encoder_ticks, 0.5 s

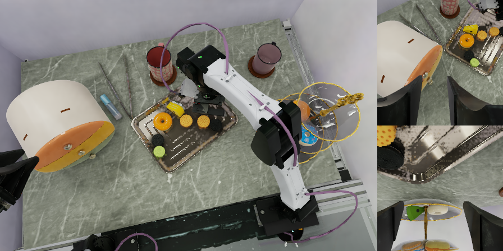R joints 28 138 126 -88 11 -39, 380 -170 82, -6 -25 -97, 92 -39 4, 81. L joints 25 63 91 -69 51 35, 251 294 375, 76 -49 -42, -54 -84 0, 34. Camera 148 3 761, 25 -5 -97, -20 -98 0
2362,3616,3478,1047,2173,1607,81,2337,2765,3082,1263,2628,2442,34

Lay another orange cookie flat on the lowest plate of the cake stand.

2443,3575,3443,1089,2107,1560,81,2337,2765,3082,1263,2628,2442,35
